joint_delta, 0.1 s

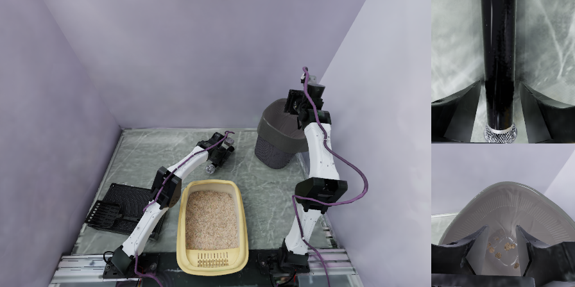R joints -8 121 136 -35 0 0, 586 -389 354, 93 -13 -34, -14 -99 0, 43. L joints -36 152 138 -43 4 5, 491 -56 23, 40 -37 -84, -67 -74 1, 59. Camera -50 -2 858, 63 -4 -78, -3 -100 3

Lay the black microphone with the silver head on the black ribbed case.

R499500506495497496499 L500499499501497498499
